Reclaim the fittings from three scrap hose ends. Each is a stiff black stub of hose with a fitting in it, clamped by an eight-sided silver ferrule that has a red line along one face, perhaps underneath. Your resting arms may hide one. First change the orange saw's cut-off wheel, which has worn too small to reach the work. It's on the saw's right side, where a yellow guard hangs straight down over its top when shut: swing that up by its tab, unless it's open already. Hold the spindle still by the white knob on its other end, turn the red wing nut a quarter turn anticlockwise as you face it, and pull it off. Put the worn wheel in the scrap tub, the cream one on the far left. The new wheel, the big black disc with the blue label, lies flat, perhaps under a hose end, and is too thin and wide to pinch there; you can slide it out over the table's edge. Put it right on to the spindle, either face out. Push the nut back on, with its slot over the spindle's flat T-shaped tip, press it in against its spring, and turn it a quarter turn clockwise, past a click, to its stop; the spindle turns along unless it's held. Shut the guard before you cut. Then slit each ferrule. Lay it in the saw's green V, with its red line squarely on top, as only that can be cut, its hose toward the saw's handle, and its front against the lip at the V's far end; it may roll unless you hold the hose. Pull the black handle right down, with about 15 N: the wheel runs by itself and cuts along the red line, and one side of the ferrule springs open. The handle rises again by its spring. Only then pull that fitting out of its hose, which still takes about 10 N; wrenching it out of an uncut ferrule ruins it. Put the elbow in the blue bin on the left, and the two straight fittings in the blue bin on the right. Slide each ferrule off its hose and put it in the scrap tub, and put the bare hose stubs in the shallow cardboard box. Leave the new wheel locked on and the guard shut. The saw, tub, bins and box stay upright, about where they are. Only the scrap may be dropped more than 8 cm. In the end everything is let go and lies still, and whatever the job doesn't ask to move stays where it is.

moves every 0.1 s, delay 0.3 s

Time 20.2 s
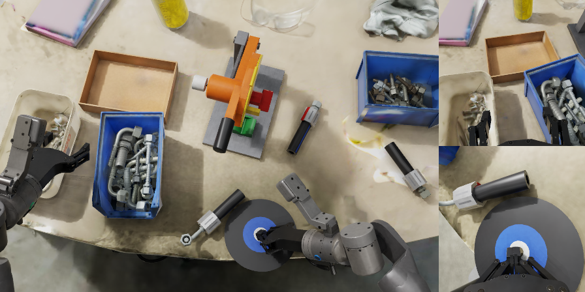C570 R518774297437574523570542558000e608710220 L425739340526558577595497470073e414726214

R493502490e502498500
R494503490e502498501
R496503493
R498502495
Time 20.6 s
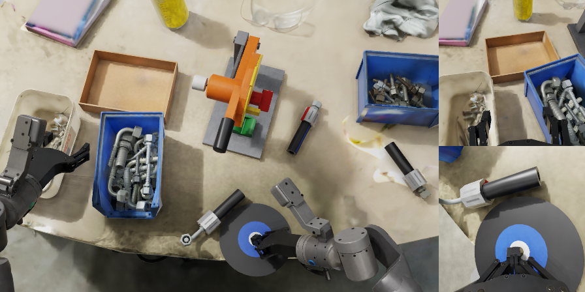C570 R515774295436574522570543558000e607711219 L425739340526558577595497470073e414726214

R499502495
R499502495
R499502496
R500500500500500500500
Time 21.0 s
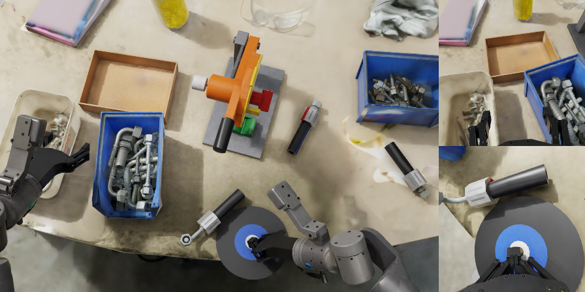C570 R514774294436574522570542558000e608710220 L425739340526558577595497470073e414726214

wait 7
R500500497
R499501494
R499501492
R500501492
R500483495
R500465497
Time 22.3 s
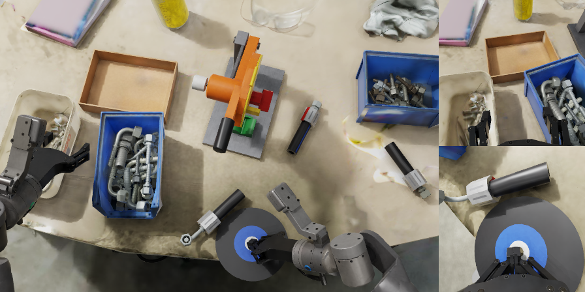C570 R513774293436574523570542558000e608710219 L425739340526558577595497470073e414726214

R499471501
R499489501
hold
hold
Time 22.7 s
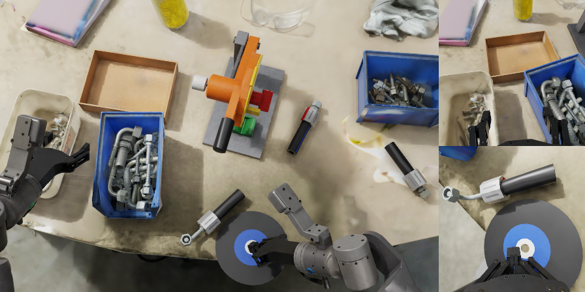C570 R513767291437574522570543557000e609709217 L425739340526558577595497470073e414726214

hold
R503484518509497506528
R508469536517494512528
R515466545520493512522
R515466546520493511505
R515466546521493512500
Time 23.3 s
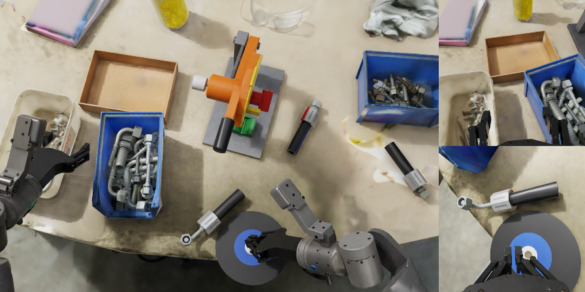C570 R513761295430567526564543563014e611707218 L425739340526558577595497470073e414726214

R515465546521494512500
R515466546520494512500
R513464547521494513500
R513464548521494513500e478519529
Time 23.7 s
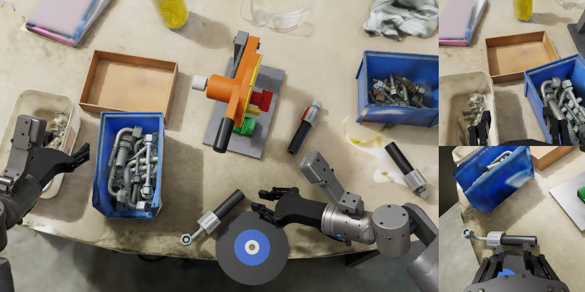C570 R517746312416543533549533581027e614702224 L425739340526558577595497470073e414726214

R512464547520494513500e473519535
R513463549520494514500
R513463549521494514500
R508477532512498508500
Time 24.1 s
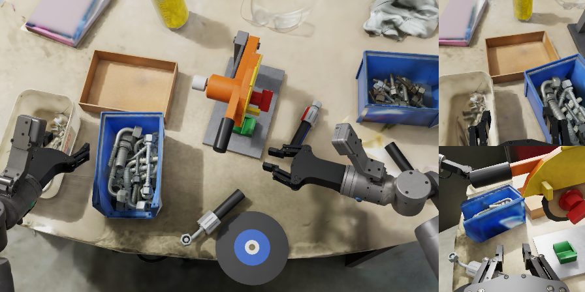C570 R521732329406516532534516593027e608707234 L425739340526558577595497470073e414726214

R503491514503501502500
R501499502
hold
hold
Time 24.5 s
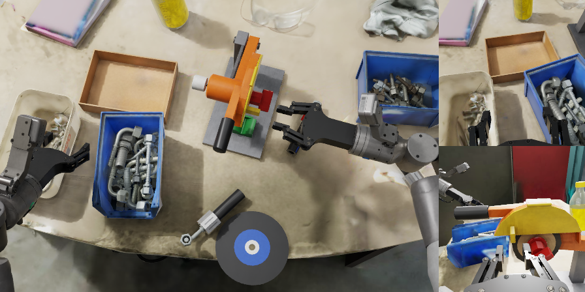C570 R524720344404495527527500596027e599711248 L425739340526558577595497470073e414726214

hold
R492500502
R485499504
R482499503
R489499502
R492500502
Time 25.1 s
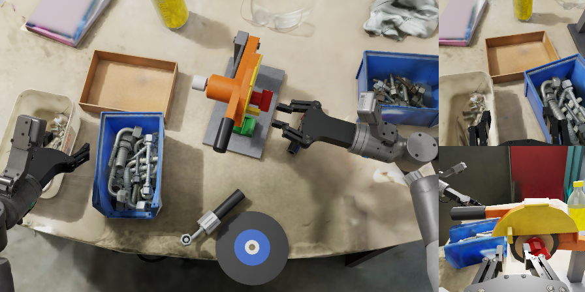C570 R523720345404495528528500596027e598711248 L425739340526558577595497470073e414726214

R491500502
R491501502e501496506
R492501502e502495506
R493501502
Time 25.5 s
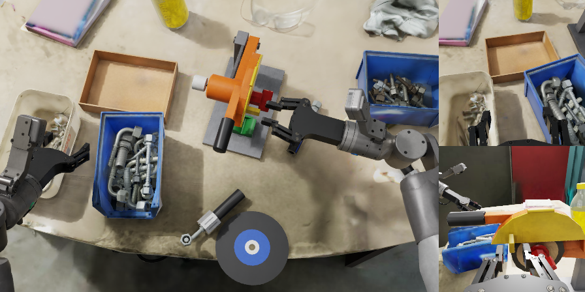C570 R519720346404495527527500596027e596711250 L425739340526558577595497470073e414726214

R493500502
R493500501
R496501500500499500480
R498500500500499500480
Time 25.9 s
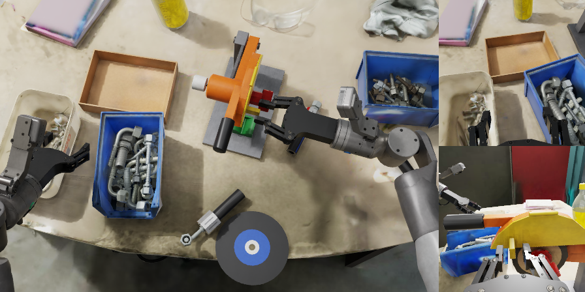C570 R515720346404495527527500596027e596710251 L425739340526558577595497470073e414726214

R500501501500500500487
R500501501
hold
hold
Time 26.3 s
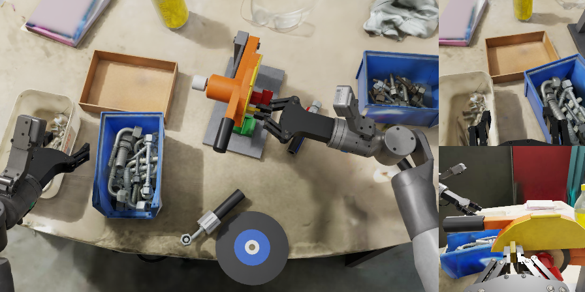C570 R514720346404495527527500596008e596710252 L425739340526558577595497470073e414726214

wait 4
R505498499499500495500
R510495497497500490500
R512491496497500487500
R511490497497500487500
R510487497497500488500
R508486498497500488500
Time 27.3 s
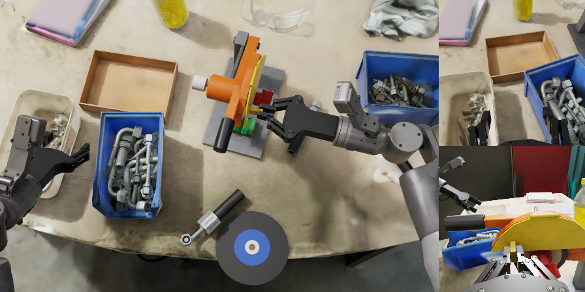C570 R516719346404504527527501596008e600708251 L425739340526558577595497470073e414726214

R506484498498500488500
R504482499498499488500
R502481500498499488500
R500480500498500488500
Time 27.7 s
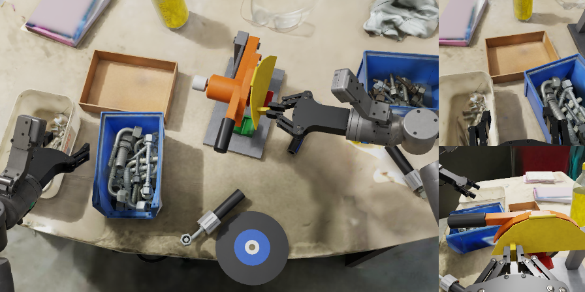C570 R520715345406523526527501596008e606701251 L425739340526558577595497470073e414726214

R498480501498500488500
R496480502498499488500
R493479502498499488500
R491479503498499489500
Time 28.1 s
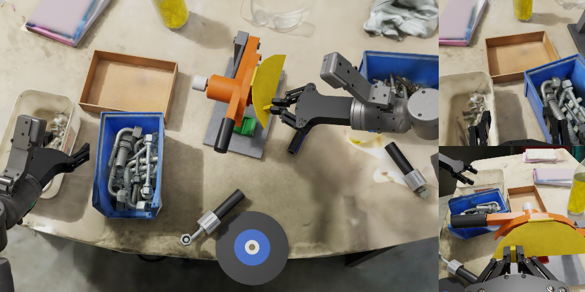C570 R521711344412541525528502596008e609694255 L425739340526558577595497470073e414726214

R489481504499499489500
R488484504498499488500
R489487504499499491500
R490490504500499494500
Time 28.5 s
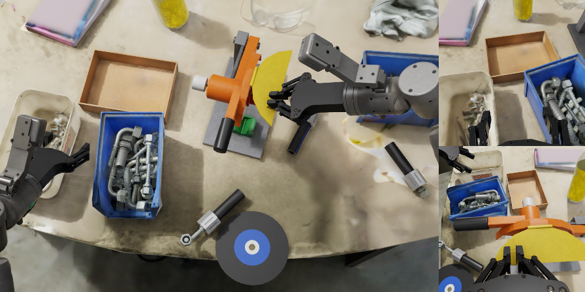C570 R519705345421558522528502596008e608687262 L425739340526558577595497470073e414726214

R493494503499500494500
R493495503499500494500e496480512
R495495502499500496500e499482508
R499498501
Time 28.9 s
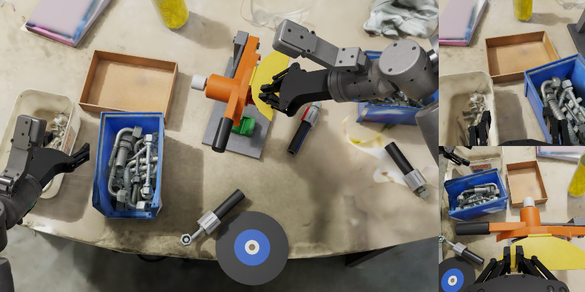C570 R516702346429567520527501596008e605681269 L425739340526558577595497470073e414726214

hold
hold
hold
R500500500
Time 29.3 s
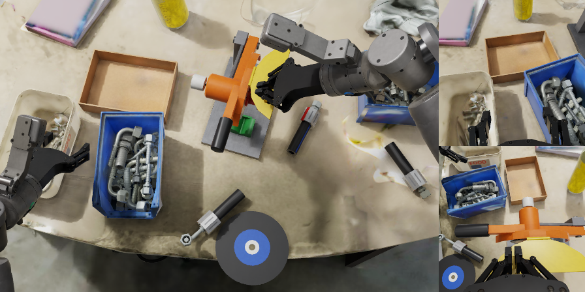C570 R514700347432571519527500596004e604676272 L425739340526558577595497470073e414726214

hold
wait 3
R515484495500500500527 L521496505500495488478
R530468490500500500527 L542492510500490476478
R537484490497506511519 L554487514501489470485
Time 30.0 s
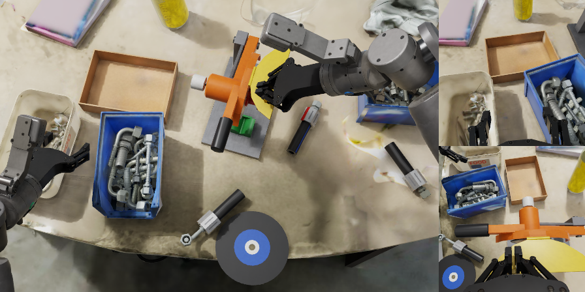C570 R514700347432571519527500596004e605676272 L425739340526558577595497470073e416727215

R534510489492510522500 L553486514501489469500
R532536493488512525500e521532455 L549486514500489469500
R527540498488513525500e513529461 L546487513499489470500e566497507
R520546507487513525500 L543489512498488470500e532497496
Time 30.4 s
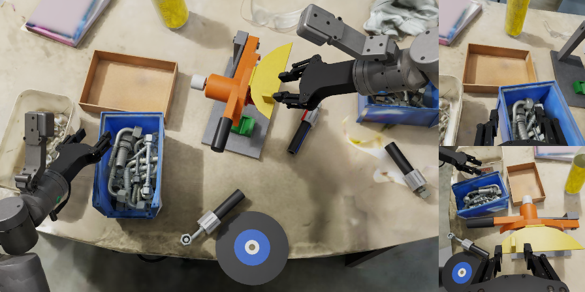C570 R524693343425563519530507595031e611675265 L441737344533549581593466483052e436732219

R514549512486512525500 L540492510497489471500
R506550515486512526500 L540498506495490470500
R502549517486511526500 L540500503495490471500
R496550517487511526500 L538500501496490472500e496499481
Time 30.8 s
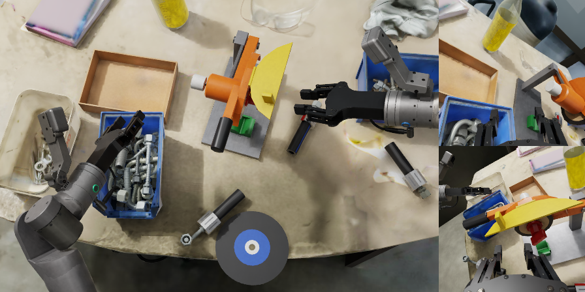C570 R533707344410536524538536585031e614688252 L458731350536533587571430497052e457732220

R492549519487511527500 L539501500497491471500e495499482
R494531511492506516500 L538503499496491472500
R499513504497502504500 L539502499496491472500
R502499501 L526500499498495483500e498500495
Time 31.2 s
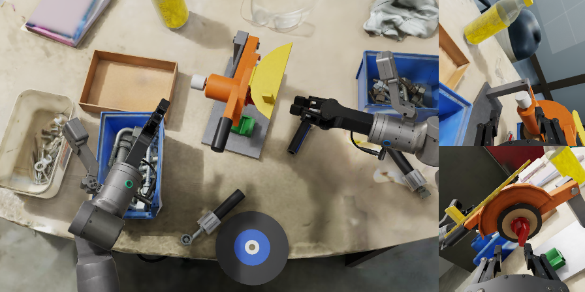C570 R533725351406506535530564571031e606702251 L473728352533520592534406508051e458732214

L511503498499499496500e494501499
hold
hold
hold
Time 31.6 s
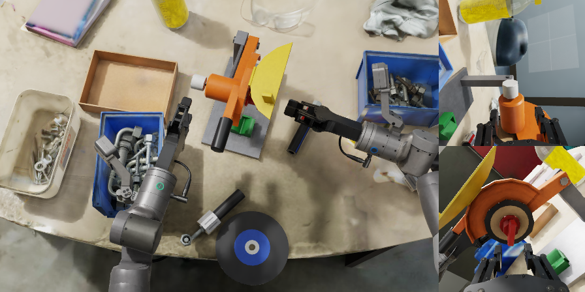C570 R531731353407500537527570566031e600707253 L484728353529513595503401513051e458731211

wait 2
R493501503495497502500 L503504513
R487501505491494503500 L504508524
R488500505493495503500 L503505521e483504524
R489499506495497502500 L502502518e478504522
R487501505495497502500 L505503516
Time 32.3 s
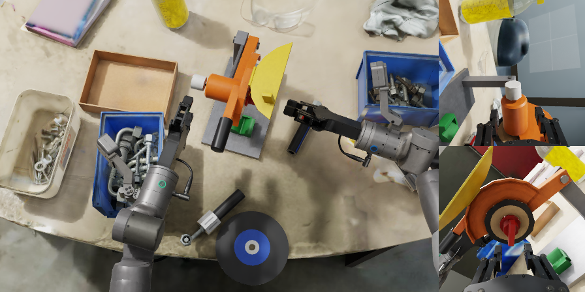C570 R530731353406500535524574563031e599706254 L485730355529514595504401513051e457732213

R486500505496497502500 L506501516
R492500503 L504500510e484501514
R494500502 L503499508e479501514
R494501502 L504501508
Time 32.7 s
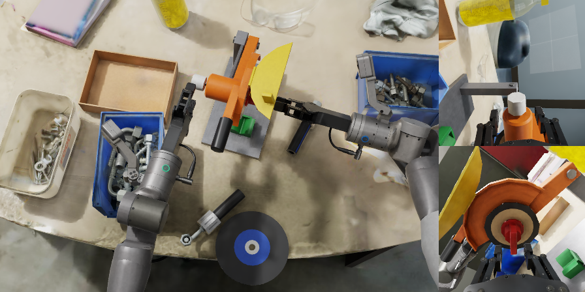C570 R525731355405500530518579559031e595706260 L485731363528514595504401513051e451733221

R493500502 L504500508
R494500502 L503500508e485499513
R494500502 L503499508e481498514
R494500502 L503500507
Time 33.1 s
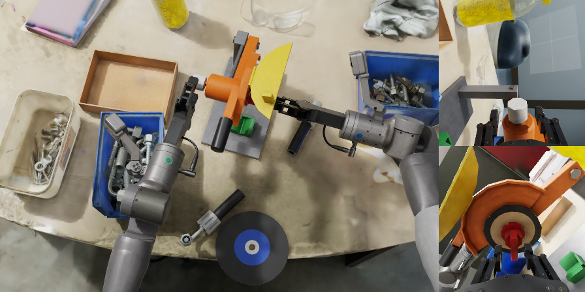C570 R522731356404499529517580558031e593706261 L486732366528514595504401513051e446733226

R495500502 L504499506
R497501501499500500468 L502500504500501500460e492499507
R499501500499500500468 L501498502500501500460e492499505
R499500500500500500480 L500499501500500500461
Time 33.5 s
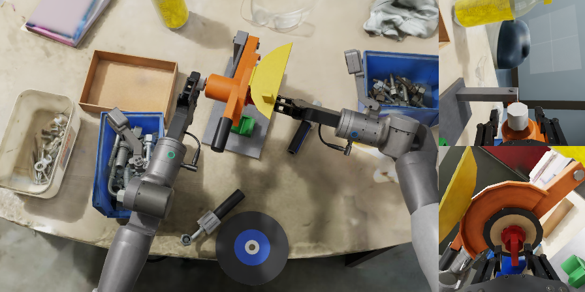C570 R520730357404499529517580558031e592706262 L487732369528513595504401513051e442733230

R499500500500500500491 L500500500500500500473
R499500500500500500491 L500500500500500500473
R499500500500500500491 L500500500500500500473
hold
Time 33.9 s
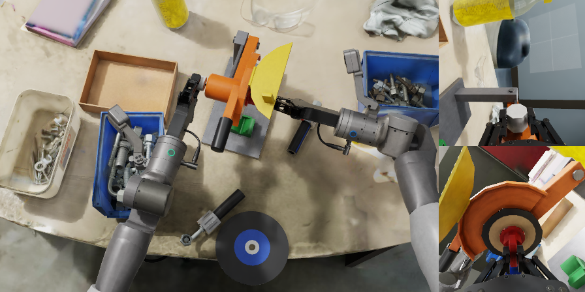C570 R520731357404500530518580558010e591706262 L488732369529513595504401513028e440732231

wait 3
R499500500508500497491
R499500500516500495491
R500500499518499494491
R500500499518499494491 Le488498504
R499501499519500493491 Le485498505
R499501499519500494491
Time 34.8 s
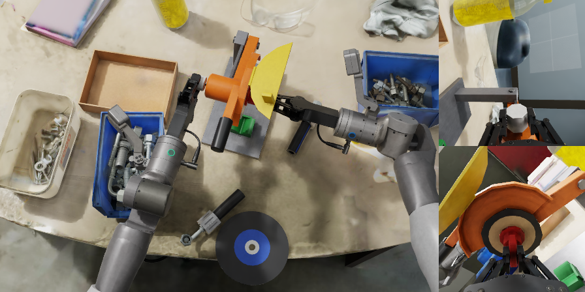C570 R520731357405500530521569569010e592706262 L488732369529513595504401513028e440732231

R500501500518500494491
R500501500518500494491
R500501500518500493491
R500501500518500493491 Le491498503
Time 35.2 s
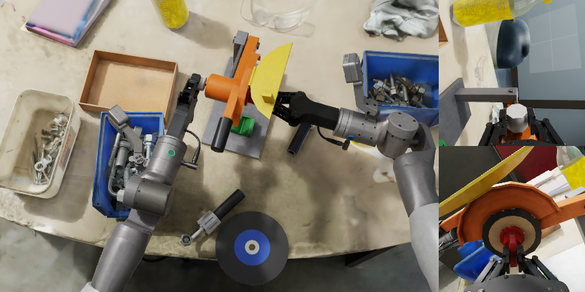C570 R520731357405499530526545585010e592706262 L488732369529513595504401513028e437732233

R500501500518500493491 Le490498504
R500501500518500493491
R500501500518500494491
R500501501518500494491
